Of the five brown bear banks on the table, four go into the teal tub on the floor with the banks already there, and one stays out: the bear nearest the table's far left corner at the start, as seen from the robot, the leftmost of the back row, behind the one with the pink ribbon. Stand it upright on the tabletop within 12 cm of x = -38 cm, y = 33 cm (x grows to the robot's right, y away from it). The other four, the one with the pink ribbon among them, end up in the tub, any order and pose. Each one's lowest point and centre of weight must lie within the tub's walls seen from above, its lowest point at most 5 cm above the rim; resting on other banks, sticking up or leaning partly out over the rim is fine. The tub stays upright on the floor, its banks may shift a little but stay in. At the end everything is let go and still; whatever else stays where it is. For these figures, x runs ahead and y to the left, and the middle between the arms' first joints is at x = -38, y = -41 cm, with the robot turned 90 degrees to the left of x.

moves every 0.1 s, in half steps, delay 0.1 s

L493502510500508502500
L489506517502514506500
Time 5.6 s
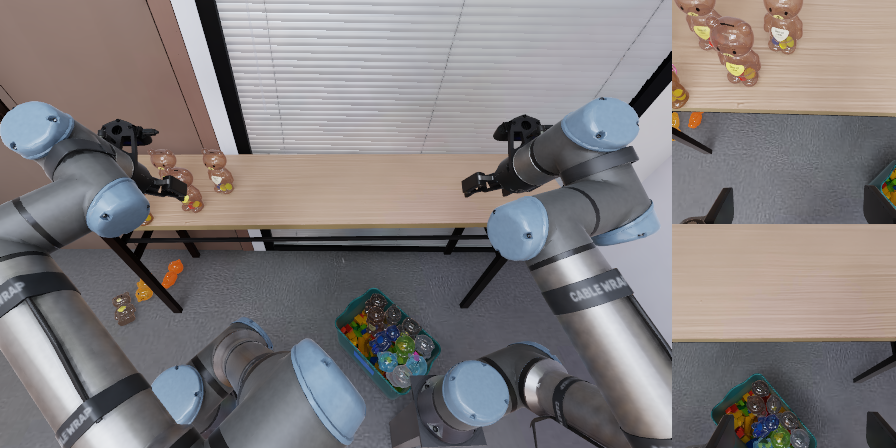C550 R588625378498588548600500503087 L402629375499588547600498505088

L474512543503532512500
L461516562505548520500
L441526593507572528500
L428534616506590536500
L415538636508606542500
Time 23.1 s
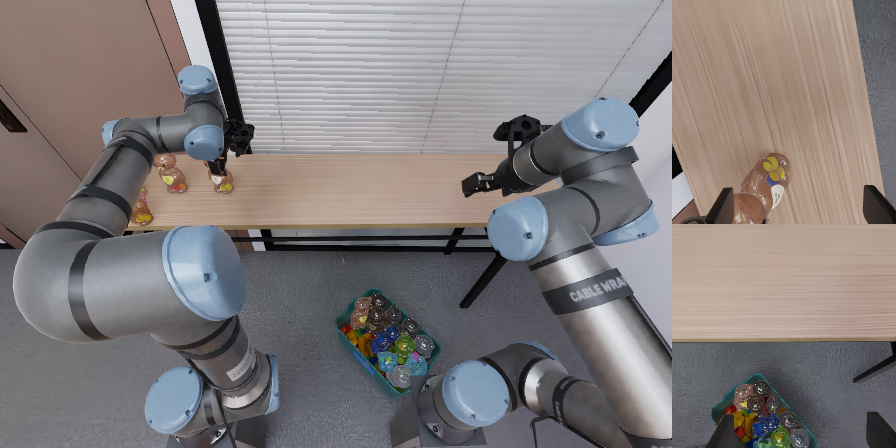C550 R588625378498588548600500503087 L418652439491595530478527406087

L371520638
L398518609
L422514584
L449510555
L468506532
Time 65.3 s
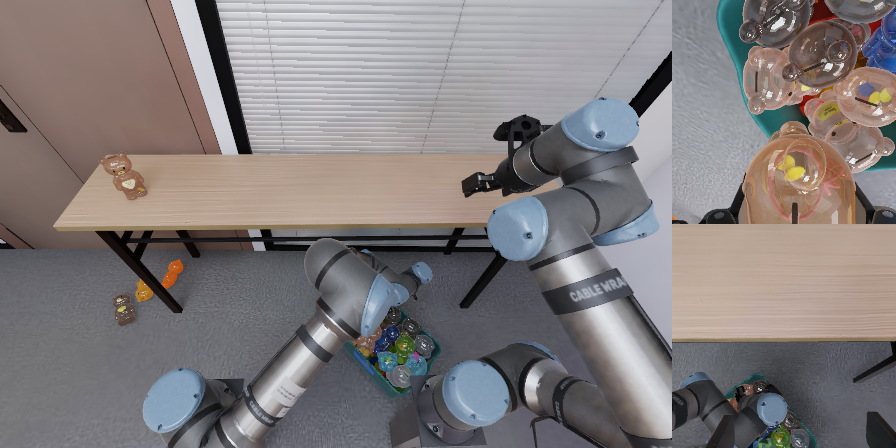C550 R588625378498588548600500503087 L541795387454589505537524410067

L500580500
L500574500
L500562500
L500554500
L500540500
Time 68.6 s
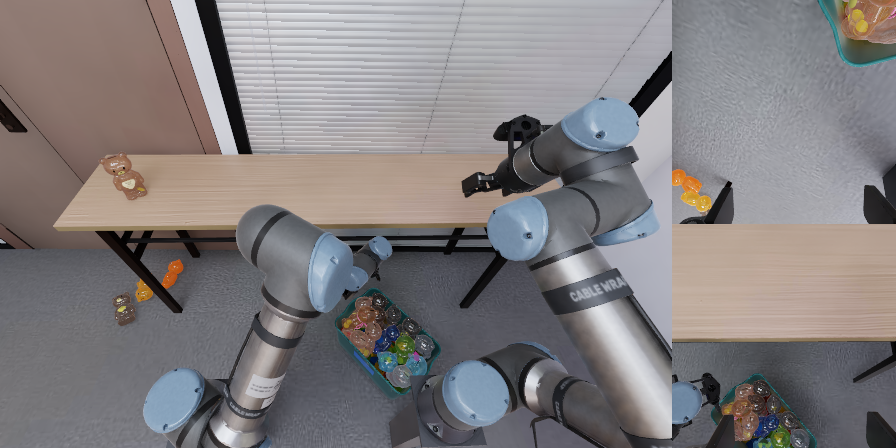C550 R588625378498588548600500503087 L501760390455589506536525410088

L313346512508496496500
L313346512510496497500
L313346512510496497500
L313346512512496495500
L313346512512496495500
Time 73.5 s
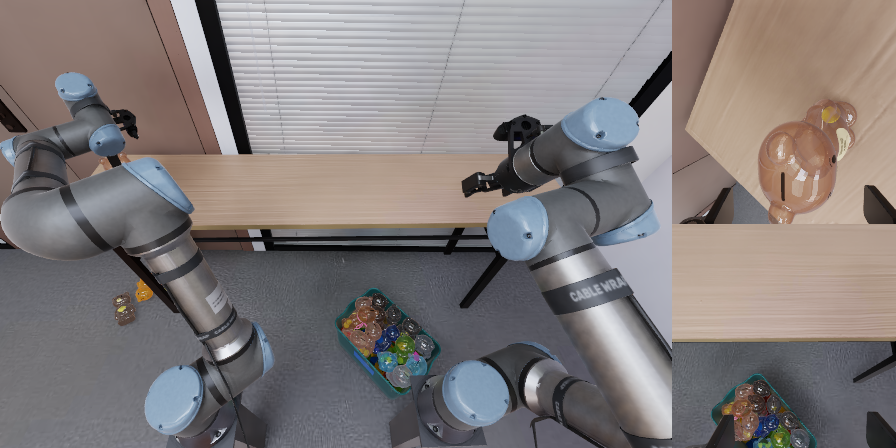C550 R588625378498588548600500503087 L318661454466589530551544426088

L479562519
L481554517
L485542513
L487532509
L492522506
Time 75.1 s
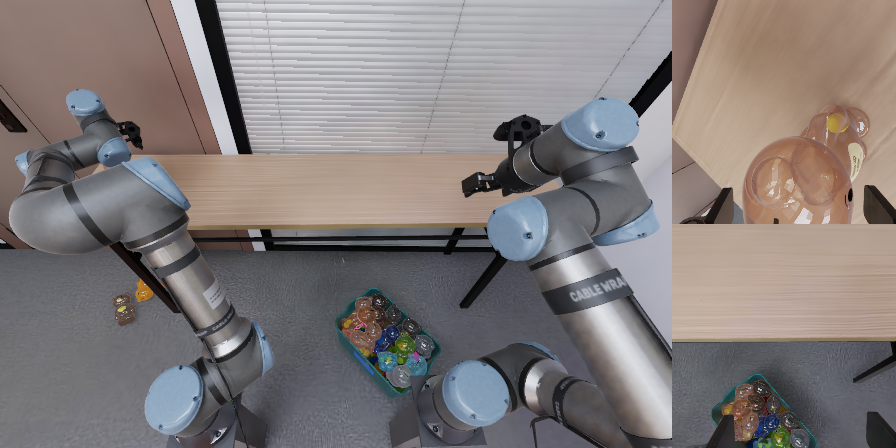C550 R588625378498588548600500503087 L314673458466589529552544426088

L500498500500500500460
L500500500500500500460
hold
L500500500500500500460
L500502500500500500460
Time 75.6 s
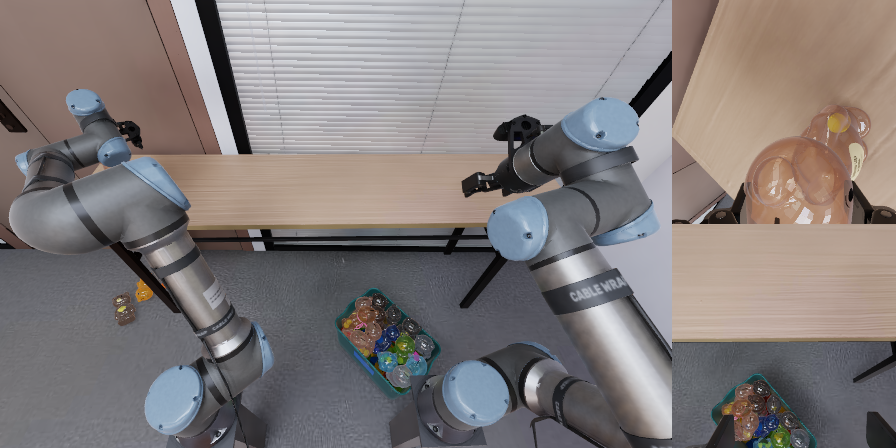C550 R588625378498588548600500503087 L314673458466589529552544427066

L500490498500500500460
L500476498500500500460
L518452499500500500460
L534428502
L582430506
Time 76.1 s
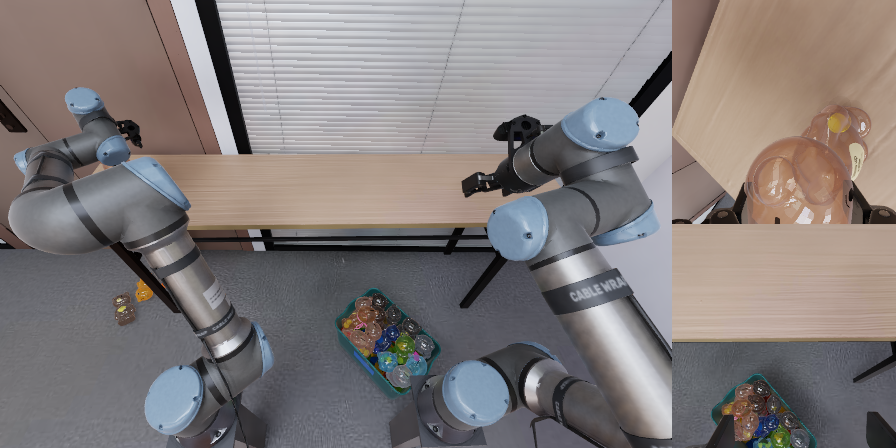C550 R588625378498588548600500503087 L314671458466589529552543426064

L624442508500504500490
L668460511500508500490
L700478510500514500490
L718488511500520500490
L728494514500526500490
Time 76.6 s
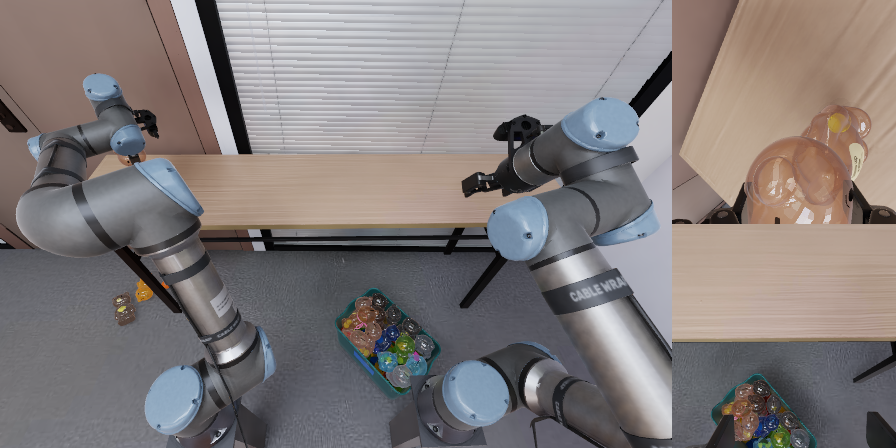C550 R588625378498588548600500503087 L330663459467590530550543425064

L732496514500532500490
L734496514500538500490
L736496512500544500490
L736496512502548500490
L738496512502550500490
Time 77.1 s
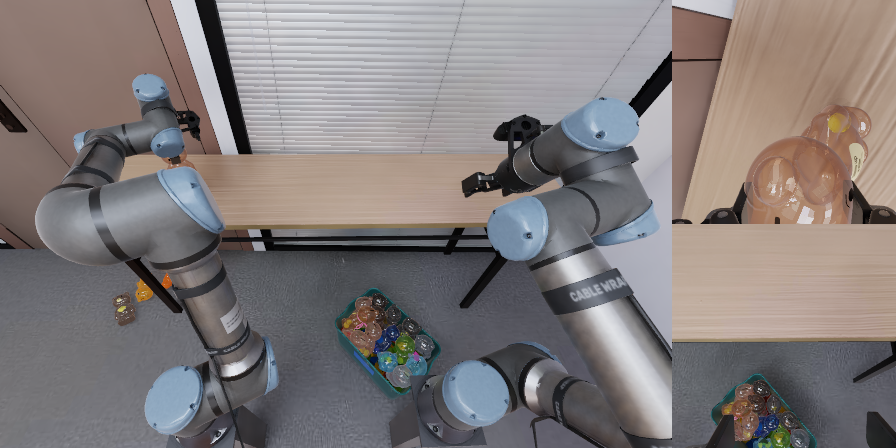C550 R588625378498588548600500503087 L368663462473590535536543417064

L738498512502552500490
L738498514500554500490
L738498514500556500490
L738498514500556500490
L738496512500554500490
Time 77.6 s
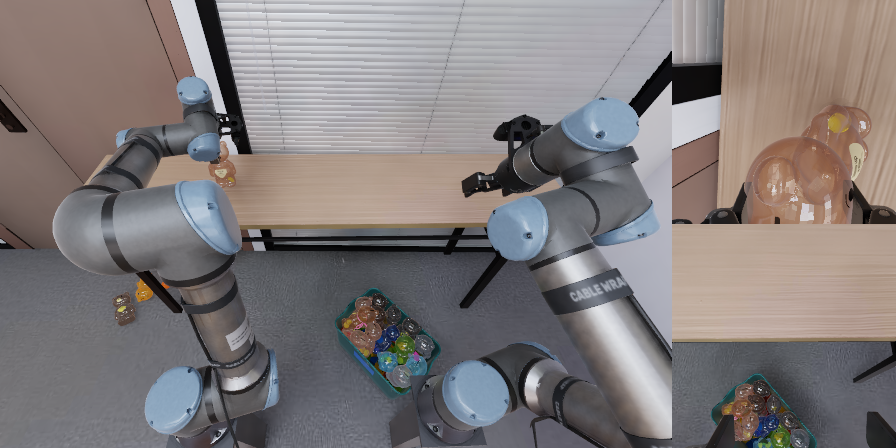C550 R588625378498588548600500503087 L404663464483590541513543411064

L738496512502552500490
L738496512502550500490
L736496514502546500490
L734498514500542500490
L726498514500536500490
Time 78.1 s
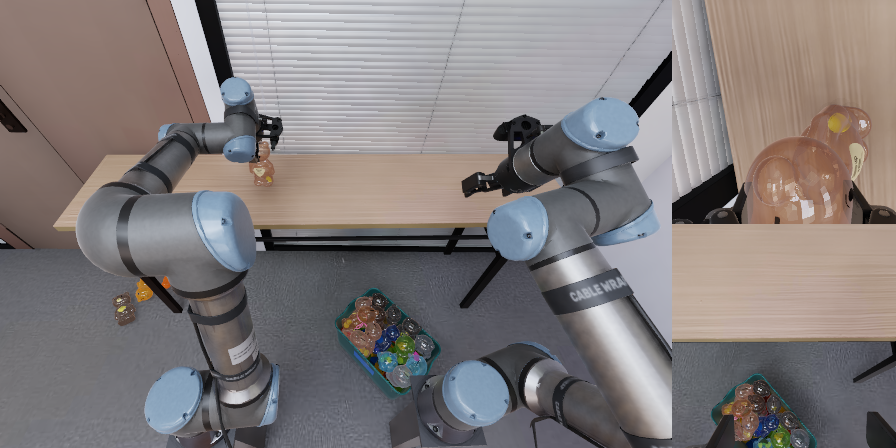C550 R588625378498588548600500503087 L439662466495589544489544411064

L718500513500530500490
L702500512500522500490
L688498512500516500490
L668500509500510500490
L654502508500506500490
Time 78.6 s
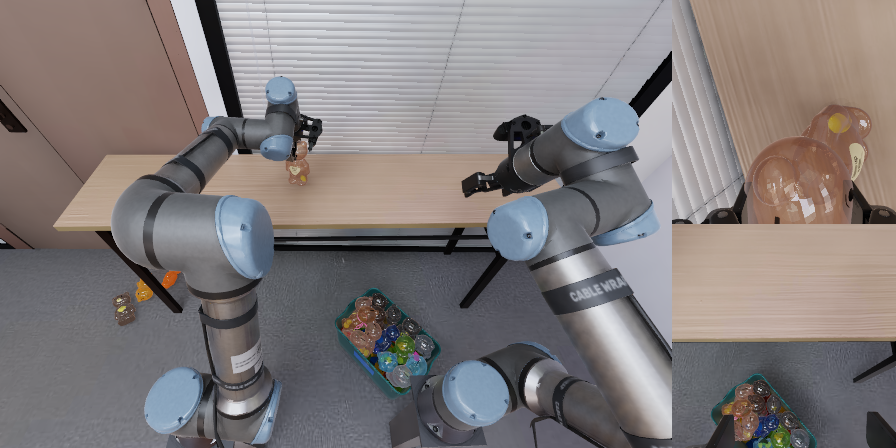C550 R588625378498588548600500503087 L471662468501589545476544413064

L628516507
L608530506
L576542506
L552550505
L532546504
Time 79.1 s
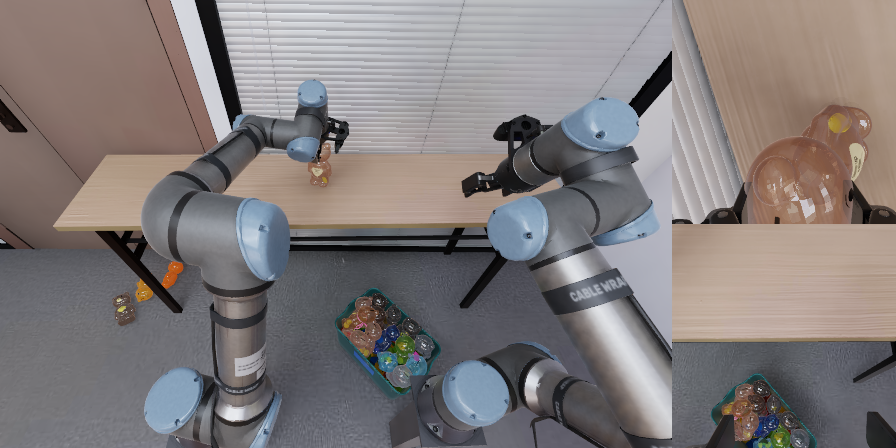C550 R588625378498588548600500503087 L489665469502590544474543414064

L518540503
L510530501
L504520500
L502512500
L500508500
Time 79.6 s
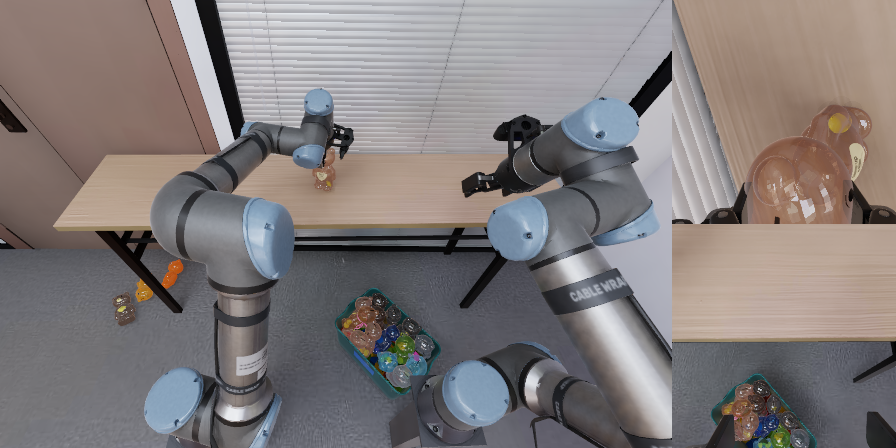C550 R588625378498588548600500503087 L492670470502589545474544414064

L500504500
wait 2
L500508500
L500516500
L500514500500500500524
L500512500500500500524
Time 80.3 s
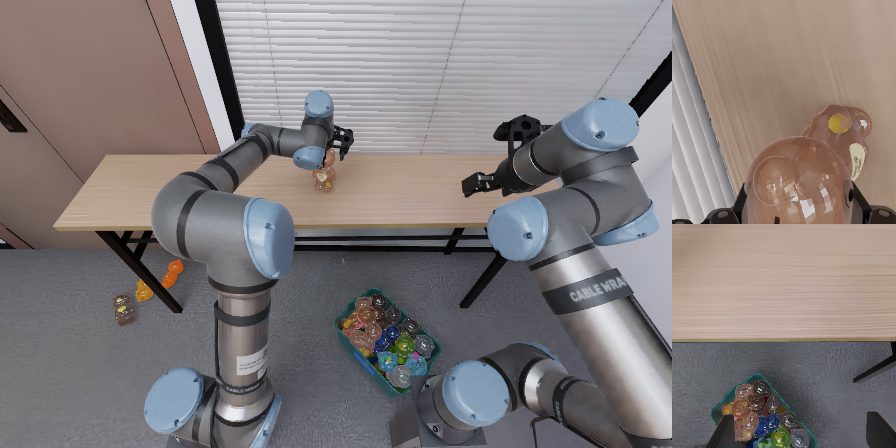C550 R588625378498588548600500503087 L492672470502589545474544414064

L500506500500500500524
L500506498500500500524
L500504498500500500524
L500500498500500500509
L500492496
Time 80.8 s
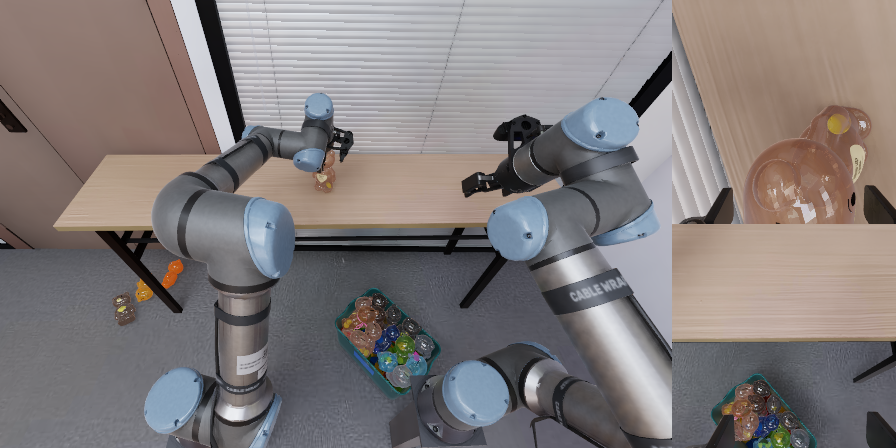C550 R588625378498588548600500503087 L492673470502589545474544414088

L500484494
L499466484
L499448476
L498424464
L498404454
L497386436
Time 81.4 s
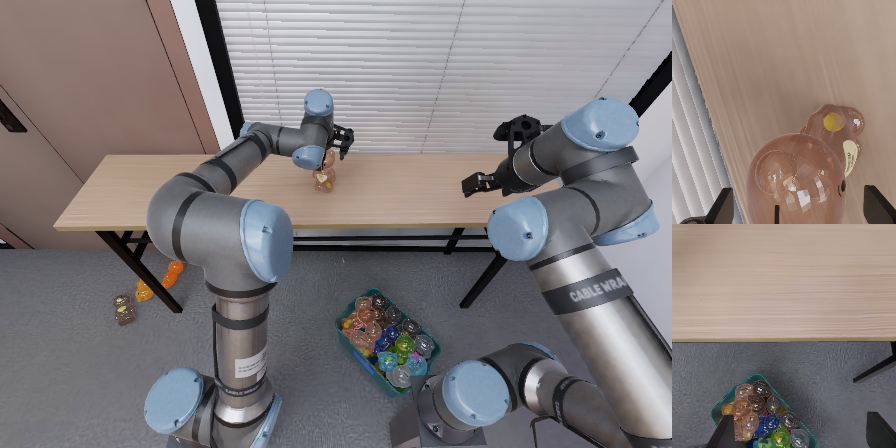C550 R588625378498588548600500503087 L492668467502590545474543414088

L498372422
L498380418
L500392416
L500420428
L501440442
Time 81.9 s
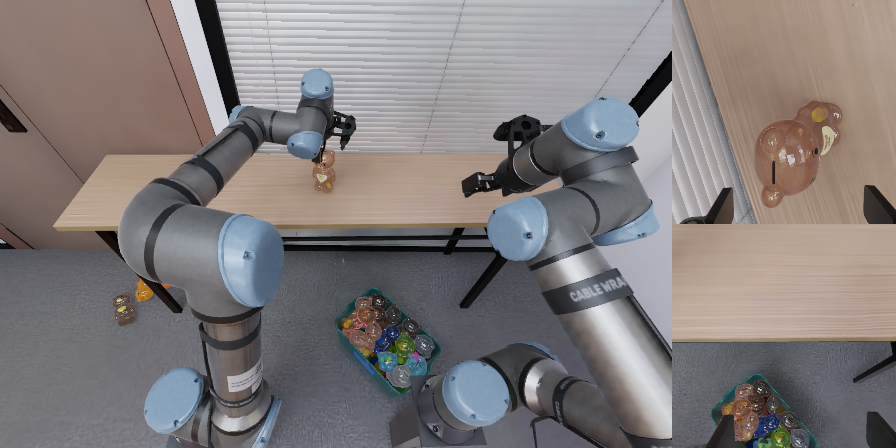C550 R588625378498588548600500503087 L492652456502589545474544414088

L500460460
L499476476
L499486486
L498492492
L500494496
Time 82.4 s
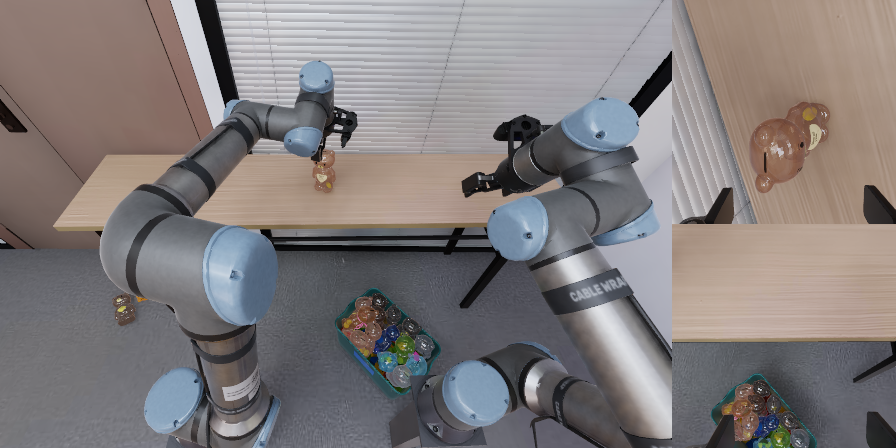C550 R588625378498588548600500503087 L492646451502589545474544414088

L500496498
hold
hold
hold
hold
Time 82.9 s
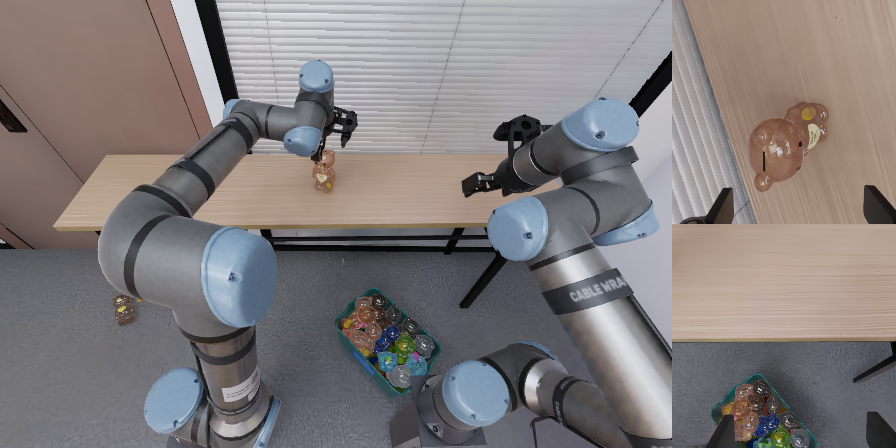C550 R588625378498588548600500503087 L492645450502589545474544414088

hold
hold
hold
hold
hold
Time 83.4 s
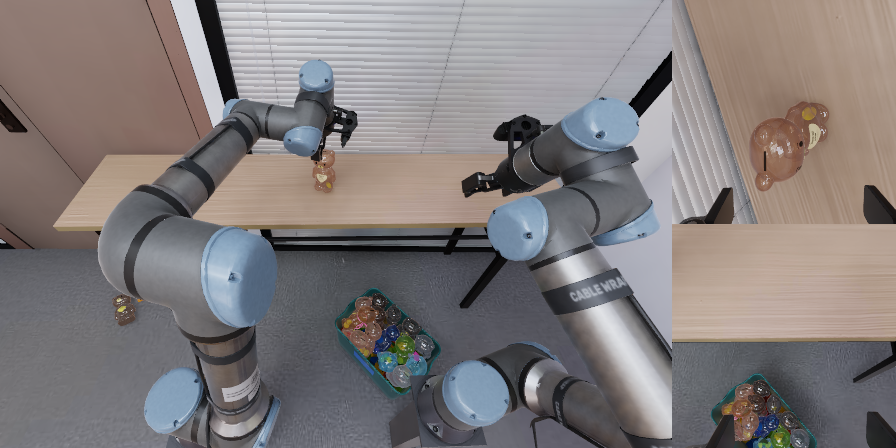C550 R588625378498588548600500503087 L492645450502589545474544414088

hold
hold
hold
hold
hold
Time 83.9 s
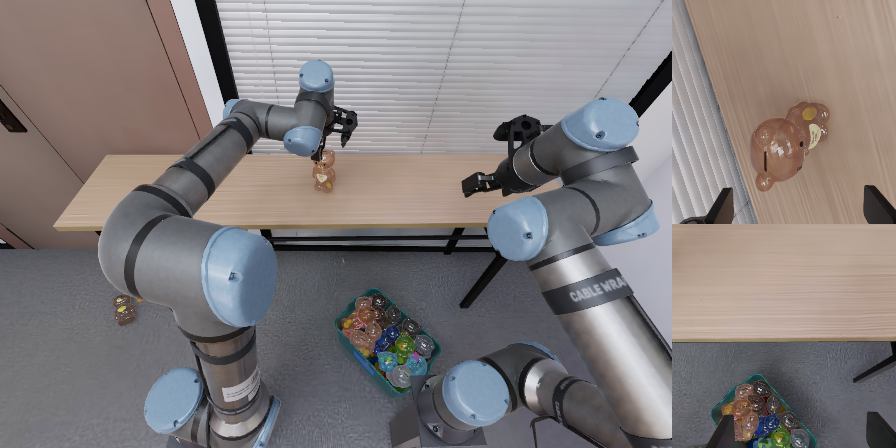C550 R588625378498588548600500503087 L492645450502589545474544414088

done
